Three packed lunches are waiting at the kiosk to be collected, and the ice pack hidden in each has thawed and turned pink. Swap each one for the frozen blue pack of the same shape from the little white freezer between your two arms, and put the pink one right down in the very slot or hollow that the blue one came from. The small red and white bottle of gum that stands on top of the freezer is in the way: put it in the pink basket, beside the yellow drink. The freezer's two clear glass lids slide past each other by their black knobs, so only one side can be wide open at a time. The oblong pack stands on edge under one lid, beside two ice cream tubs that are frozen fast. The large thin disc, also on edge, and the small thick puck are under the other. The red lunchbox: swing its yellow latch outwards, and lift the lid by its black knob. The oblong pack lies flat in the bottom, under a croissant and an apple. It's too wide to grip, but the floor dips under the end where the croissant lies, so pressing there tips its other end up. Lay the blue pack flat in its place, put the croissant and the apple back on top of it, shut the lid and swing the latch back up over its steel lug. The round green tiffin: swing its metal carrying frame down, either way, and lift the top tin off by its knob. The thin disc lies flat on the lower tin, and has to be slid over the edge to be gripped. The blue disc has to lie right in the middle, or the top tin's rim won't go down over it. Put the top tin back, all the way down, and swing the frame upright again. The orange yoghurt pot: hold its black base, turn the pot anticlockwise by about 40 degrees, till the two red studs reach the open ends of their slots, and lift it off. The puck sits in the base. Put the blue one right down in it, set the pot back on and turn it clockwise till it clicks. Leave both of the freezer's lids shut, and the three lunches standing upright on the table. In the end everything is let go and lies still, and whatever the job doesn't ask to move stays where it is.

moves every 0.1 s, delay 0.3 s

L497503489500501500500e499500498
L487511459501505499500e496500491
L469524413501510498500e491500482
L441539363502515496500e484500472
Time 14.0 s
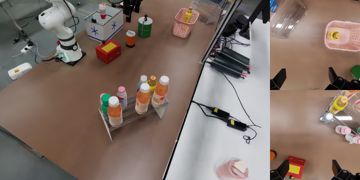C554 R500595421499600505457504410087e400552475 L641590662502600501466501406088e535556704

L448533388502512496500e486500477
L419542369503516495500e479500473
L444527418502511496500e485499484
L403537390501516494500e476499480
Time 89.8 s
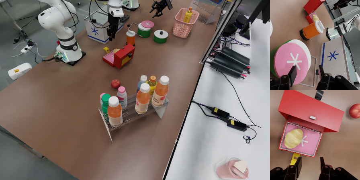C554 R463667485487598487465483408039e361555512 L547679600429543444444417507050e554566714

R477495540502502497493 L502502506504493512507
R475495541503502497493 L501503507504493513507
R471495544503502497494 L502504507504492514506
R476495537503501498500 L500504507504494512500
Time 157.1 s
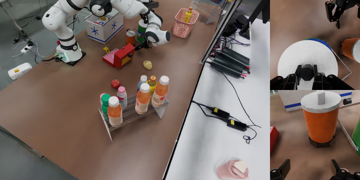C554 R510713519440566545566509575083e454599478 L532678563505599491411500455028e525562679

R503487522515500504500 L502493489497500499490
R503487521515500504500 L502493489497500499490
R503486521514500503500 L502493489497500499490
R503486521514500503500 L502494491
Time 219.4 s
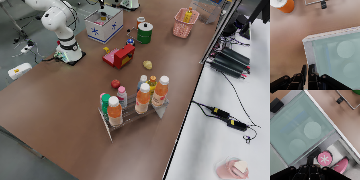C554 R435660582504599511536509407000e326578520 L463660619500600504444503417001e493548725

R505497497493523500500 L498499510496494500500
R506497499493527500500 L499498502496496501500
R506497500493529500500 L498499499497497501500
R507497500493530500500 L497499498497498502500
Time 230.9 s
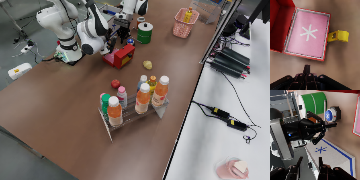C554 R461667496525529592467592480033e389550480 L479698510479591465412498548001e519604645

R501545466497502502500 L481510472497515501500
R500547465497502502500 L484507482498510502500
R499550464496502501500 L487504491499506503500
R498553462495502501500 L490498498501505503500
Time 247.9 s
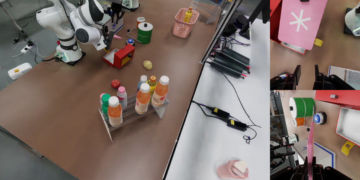C554 R456659487519552583467583455009e376550497 L466661527484593467403492523032e515575660

R498474542485503506491 L498493533502484500500
R498478535488503504491 L498492525501488500500
R496476536488503504491 L498491526501487500500
R495474537487503505491 L497490528502486500500
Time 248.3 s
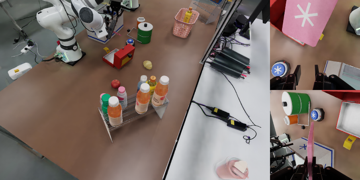C554 R456653496513565575462573443009e364555513 L465662536489594469401492509032e512569665

R495471541486502506491 L495490532503483500500
R497476532489502504491 L495490524502488500500
R496474533488502504491 L495489526502487500500
R493473534487502505491 L495489528502486500500
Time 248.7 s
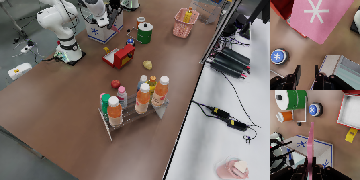C554 R454648506506575566458562434009e354561523 L464662545493595470400492495032e510564671

R491470538485501506491 L494490532503484501500
R487471540483500507491 L493490537503482500500
R482473540481500508491 L492489540503481500500
R480476536481500507491 L493488538503482500500
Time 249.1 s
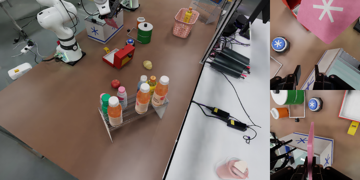C554 R453641517499582557455551426009e346568528 L462663554497596473402491480032e507560677

R477479534480500507491 L493487539503482500500
R475481534480500507491 L493486540504482500500
R475483531482500507491 L493487537503483500500
R474485531482500507491 L492487537503483501500
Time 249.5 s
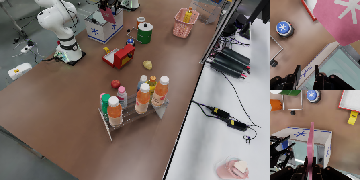C554 R448634530488589543454534418009e342573531 L460663566502597476408492462032e503556684

R472486531482500507491 L490487537503483501500
R471487531482500506491 L490487537503483501500
R469491532485501504491 L489488537503483501500
R467495531488501501491 L488489537503483501500
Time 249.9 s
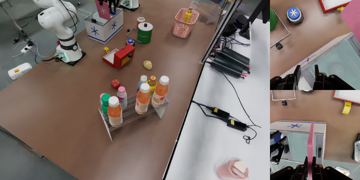C554 R441631539479593530454518413009e339575532 L459663575505598480415494447032e500553690

R464499530490502500491 L487490537503484501500
R472500522493502498491 L488489527502488501500
R483500514496503497491 L487493530502487501500
R493499508498503496491 L486497532503486502500
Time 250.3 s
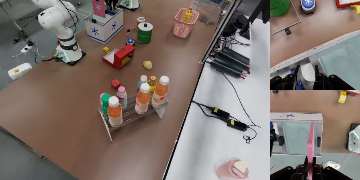C554 R433629549471594518456504410009e337577532 L457664586508599485426496432032e497551697

R498498505499504496491 L485499534503485502500
R499498504500504497491 L485500531503487502500
R499499504500504497491 L487498526502489502500
R499499504500504497491 L487496521501491502500
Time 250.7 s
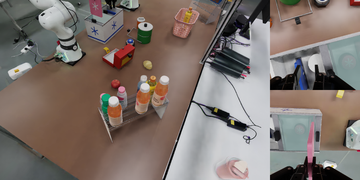C554 R427630553470595513457499410009e333579531 L456666597510599491439498421032e495550702

R499499504500503497491 L488494516501493501500
R499499504501502497491 L488492513500495501500
R499499502501502498491 L487492510500496502500
L487491510500496502500
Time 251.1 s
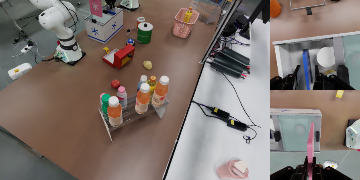C554 R427630553471595513456499410009e333580532 L455669603510599494447500415032e494550704

L487491509500497502500
R501501498 L487491509500497502500
L487490507
L487489504
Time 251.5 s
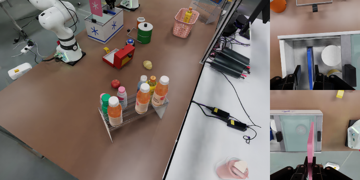C554 R427629554474596513454500411009e331583533 L454671607511599496452501412032e494549706

L488487501
L488487500
L488486500
L488486500
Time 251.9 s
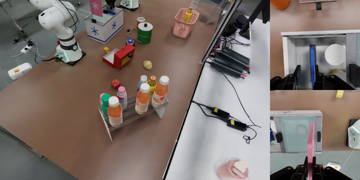C554 R427630553474595514453500412009e331583533 L454672609511599497454502411032e493549706

L490487499
L493490498
L497494498
L500498498
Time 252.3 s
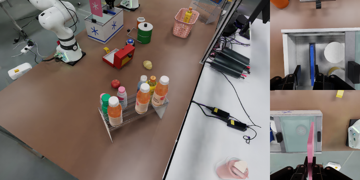C554 R427630553474595514453500412009e331583533 L452671609510599496455501411032e493549707

L501501498
L501502498
L499502499
L498503499
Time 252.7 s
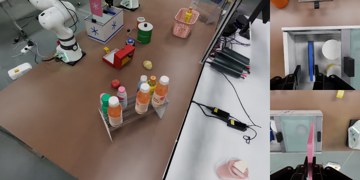C554 R427630553474595514454500411009e331583533 L451668609510599495455500411032e492549709

L497503499
L497503499
L498503499
L498503499
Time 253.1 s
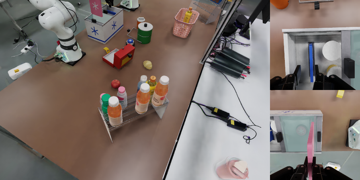C554 R427630553474595514454500411009e331583533 L452668609510599495454500411032e492549709

L498502499
L499502499
L499501499
hold
hold
